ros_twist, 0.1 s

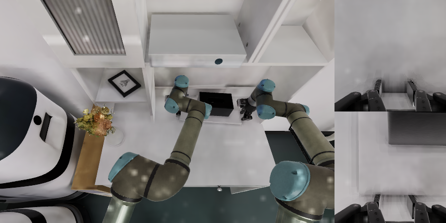R 827 -324 18, 1 0 -100, 100 -7 1, 45. L 853 102 14, 0 1 -100, 100 -6 0, 45. Camera 303 175 951, 51 0 -86, 0 -100 0

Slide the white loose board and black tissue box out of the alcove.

right_twist: {linear: {x: -0.128, y: 0.033, z: 0.004}, angular: {x: 0.00, y: -0.01, z: 0.11}}
right_gripper: {position: 0.045}
left_twist: {linear: {x: -0.186, y: 0.037, z: 0.000}, angular: {x: -0.01, y: -0.02, z: 0.16}}
left_gripper: {position: 0.045}
